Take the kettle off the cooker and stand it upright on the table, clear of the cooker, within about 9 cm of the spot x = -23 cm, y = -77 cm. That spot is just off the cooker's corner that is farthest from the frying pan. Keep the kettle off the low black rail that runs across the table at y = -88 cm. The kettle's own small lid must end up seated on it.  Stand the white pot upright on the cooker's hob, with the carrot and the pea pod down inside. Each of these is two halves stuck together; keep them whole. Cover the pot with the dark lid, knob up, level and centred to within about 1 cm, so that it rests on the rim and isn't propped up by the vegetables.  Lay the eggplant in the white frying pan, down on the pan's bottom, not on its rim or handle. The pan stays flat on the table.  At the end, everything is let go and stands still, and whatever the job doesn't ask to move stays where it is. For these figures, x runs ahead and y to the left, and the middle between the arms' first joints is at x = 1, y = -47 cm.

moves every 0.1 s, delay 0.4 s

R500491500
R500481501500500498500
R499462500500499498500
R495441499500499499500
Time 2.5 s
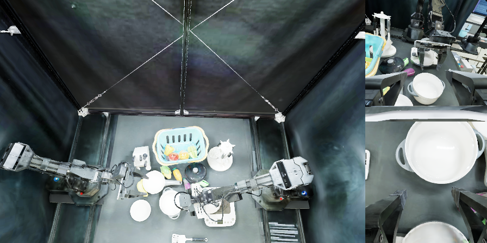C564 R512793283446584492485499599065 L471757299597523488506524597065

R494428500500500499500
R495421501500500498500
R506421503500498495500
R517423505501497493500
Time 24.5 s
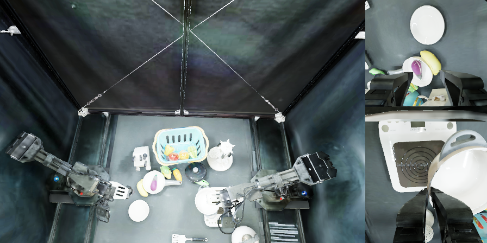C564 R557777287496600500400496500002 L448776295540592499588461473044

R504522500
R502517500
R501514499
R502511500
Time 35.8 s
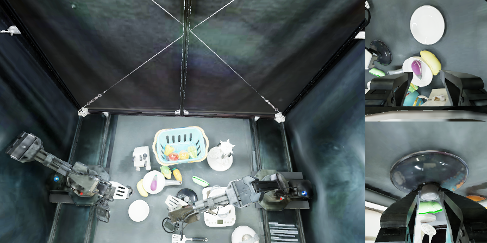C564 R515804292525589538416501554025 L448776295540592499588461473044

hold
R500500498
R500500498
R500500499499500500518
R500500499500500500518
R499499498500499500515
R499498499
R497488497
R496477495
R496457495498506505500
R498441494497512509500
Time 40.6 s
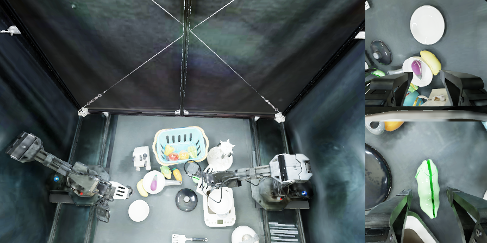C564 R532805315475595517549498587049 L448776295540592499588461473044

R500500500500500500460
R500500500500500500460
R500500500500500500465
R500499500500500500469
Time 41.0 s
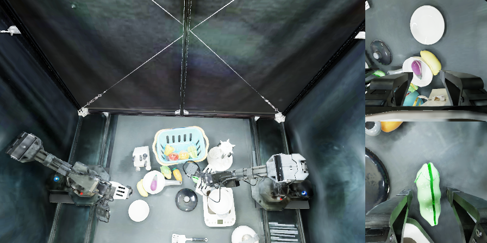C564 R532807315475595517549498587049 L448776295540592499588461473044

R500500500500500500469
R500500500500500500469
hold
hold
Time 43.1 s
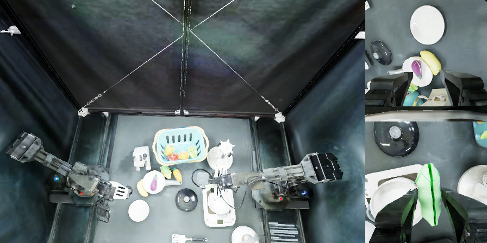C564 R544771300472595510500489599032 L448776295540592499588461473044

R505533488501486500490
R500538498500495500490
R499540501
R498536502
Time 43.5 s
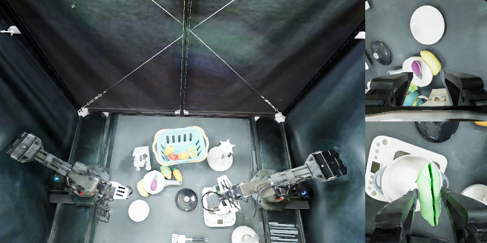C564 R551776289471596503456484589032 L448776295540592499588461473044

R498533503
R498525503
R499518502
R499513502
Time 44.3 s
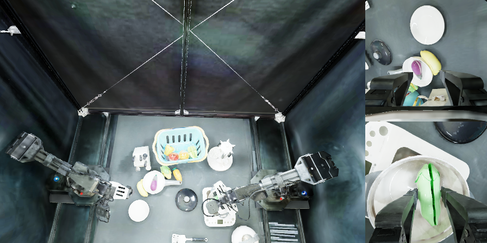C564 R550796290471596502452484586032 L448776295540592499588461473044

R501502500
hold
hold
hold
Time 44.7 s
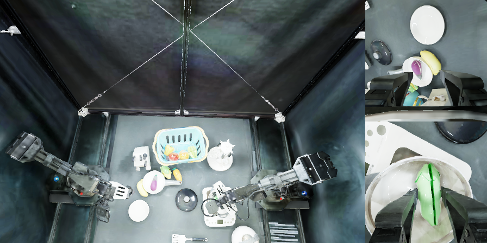C564 R550797290471596502452484586032 L448776295540592499588461473044

R501502500
R501502500
hold
R501501500500500500514
R501501500500500500508
R501500500500500500505
hold
R501489500
R502480500
R495462504503493499500
R487449507505486499500
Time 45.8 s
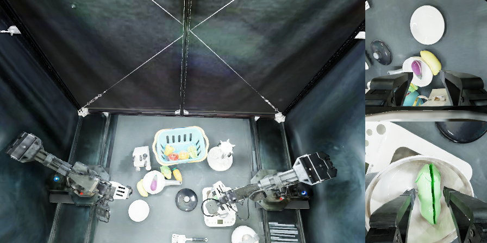C564 R550798290471596502452484586040 L448776295540592499588461473044

R473458515509476497500
R462471521513469495500
R456486524515466494506
R455495524516466494506
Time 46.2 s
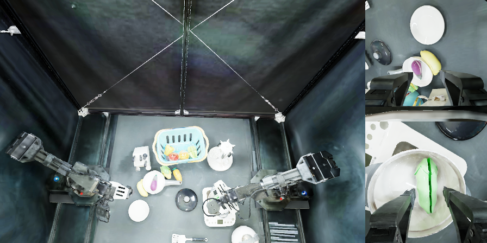C564 R550789292474596504445482582040 L448776295540592499588461473044

R454499524516465494506
R454499524516464494500
R454499525516464494500
R454499525516465494500
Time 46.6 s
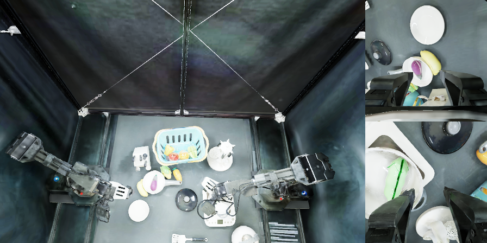C564 R537784300479597510415477548045 L448776295540592499588461473044

R454501525516466494505
R453501525515467494505
R463506521511476497500
R472510517507485499500
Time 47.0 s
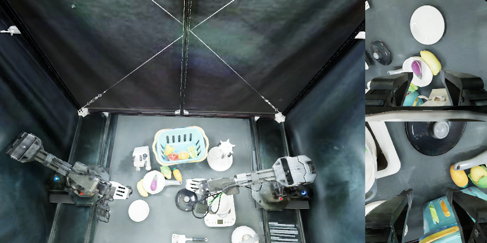C564 R522786308481596520402481499047 L448776295540592499588461473044

R483510511503493500500
R489506507502497501500
R492501504
R493499503
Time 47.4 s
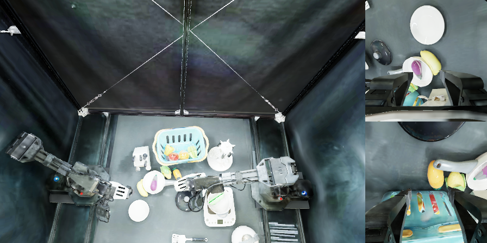C564 R510791316480594527406490466052 L448776295540592499588461473044

R494496501
R496494501
R496492501
R496492501
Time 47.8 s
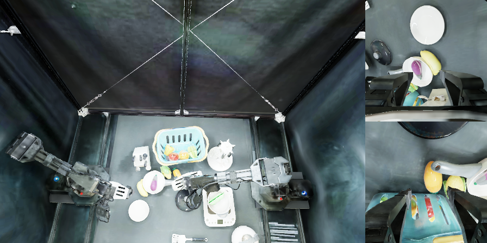C564 R508795317480594528407491464052 L448776295540592499588461473044

R496492501
R496492501
R496492501
R496492501
R497493501
R498494500
R499495500
R499496500
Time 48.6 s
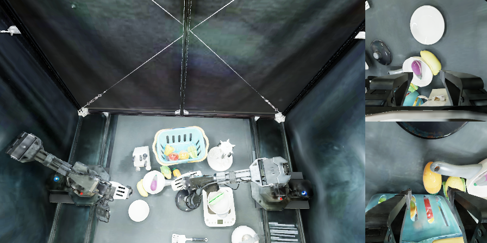C564 R507795318480594528407491464052 L448776295540592499588461473044

R499496500
R499495500
R499496500
R499496500
R499496500
R500497500
R500498500
R500498500
R500498500
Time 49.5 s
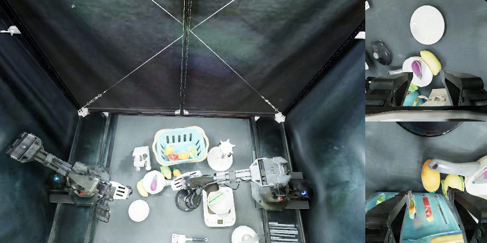C564 R507794318479594528407490464052 L448776295540592499588461473044

R500498500
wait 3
R499509504501499500500
R498518509502498500500
R498529512502498499500
R500540512502499498500
R502537509
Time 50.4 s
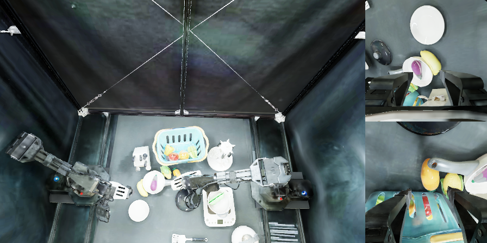C564 R506793318478593528408489463052 L448776295540592499588461473044

R503531507
R505523504500500497500
R506519503500500497500
R506516501500500497500
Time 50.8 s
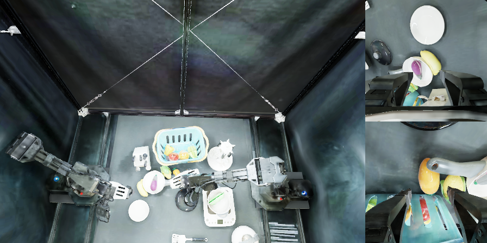C564 R504801322475592530409488461052 L448776295540592499588461473044

R506514501500501497500
R507513501499501497460
R507512501499501497460
R507512500500500497462
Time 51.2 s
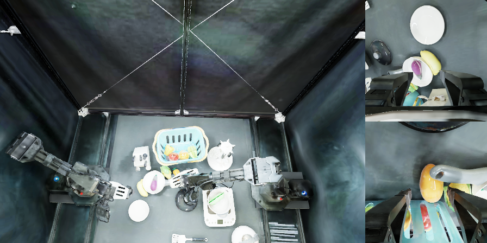C564 R503804323475592530409488461052 L448776295540592499588461473044

R506512501500500497468
R506511500500500497468
R507511501500501497468
R507512500500500497490
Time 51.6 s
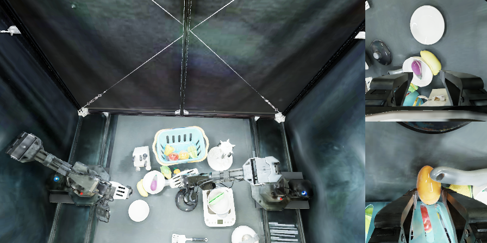C564 R503804323475592530409488461033 L448776295540592499588461473044

R507512500500500497490
R507512501500501497490
R507511500500500497490
R507512500499500497490
R507512500500500496490
R507512500500500497490
R506511500500500497490
R506511500499500497490
R507512500499500497490
R507512500500501497490
R507512500500501497490
R510504501500500496490
R513497501500500496490
R514477496499501497490
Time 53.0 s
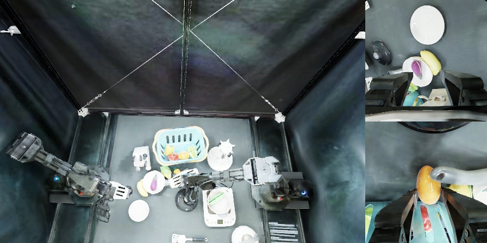C564 R503804323475592530409488461033 L448776295540592499588461473044

R513459490
R512443482
R510434476
R519436467499509498490
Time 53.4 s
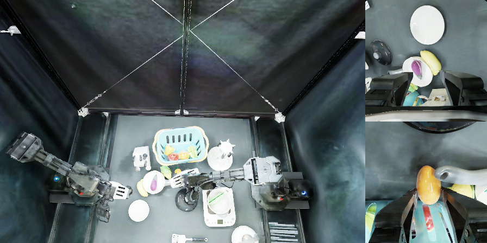C564 R506801323477592531408490461033 L448776295540592499588461473044

R529443462498518495490
R539464461498529492490
R543481463497536490490
R544495466497539489490
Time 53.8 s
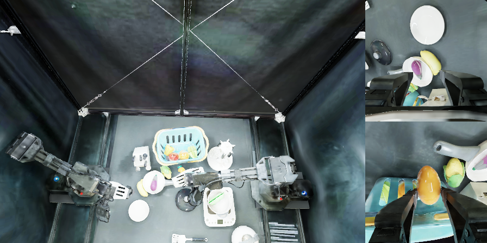C564 R510780318480593531406491467033 L448776295540592499588461473044

R544502468496539489490
R543507468496539488490
R543508468496539487490
R543508467496539487490
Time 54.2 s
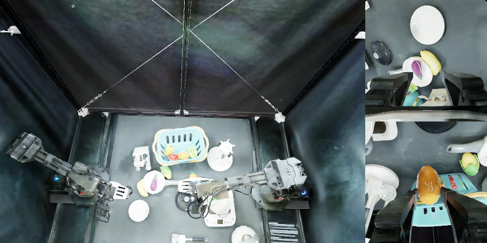C564 R525769306502595532401499510033 L448776295540592499588461473044

R543508467496539487490
R544517466496537487490
R545523467495535488490
R532532476496522492490
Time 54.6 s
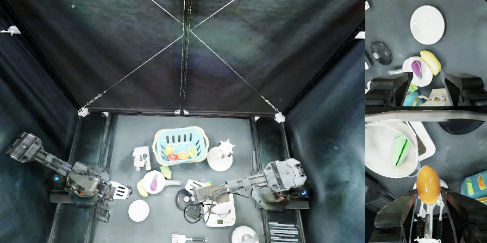C564 R540769296527594519419511558033 L448776295540592499588461473044

R518539484497510495490
R510541491499503497490
R508542493500501497490
R507534494500500497490
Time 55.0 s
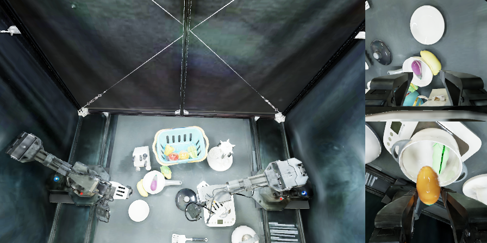C564 R553776286542591501452521585033 L448776295540592499588461473044

R507528494500500497490
R507520495500499496490
R507517495500499496490
R508512496500499496490
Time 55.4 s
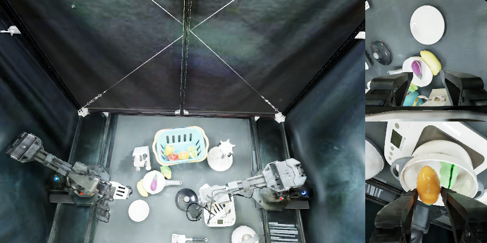C564 R554787284541591498454522586032 L448776295540592499588461473044

R507510496500499496490
R507508497500500496490
R507508497500500496490
R507508496500499496490
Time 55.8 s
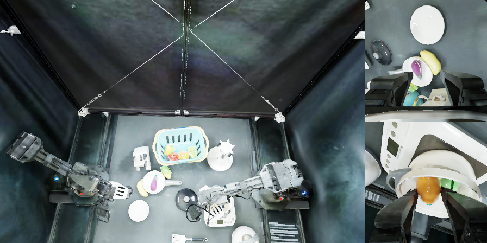C564 R554790284541591498455522586032 L448776295540592499588461473044

R507507497500499496490
R507507497500499496490
R506507497500499497490
R506508497500499497490
R506507497500500497490
R506507497500500496490
R507507497500499496490
R507507497500499496490
R506507497500499497490
R506507497500499497514
R506507497500500497508
R507506497500499496506
R507506497500499496500
R505498497500499496500
R503489497500499497500
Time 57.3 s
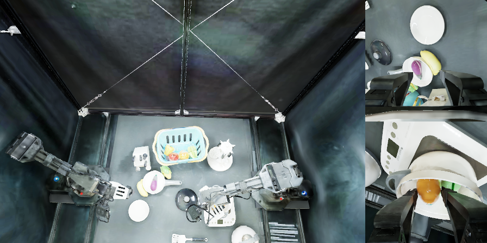C564 R554791284541591498455522586041 L448776295540592499588461473044

R490474498500499500500
R479462499500499503500
R460470503500498510500
R445483508500498516500
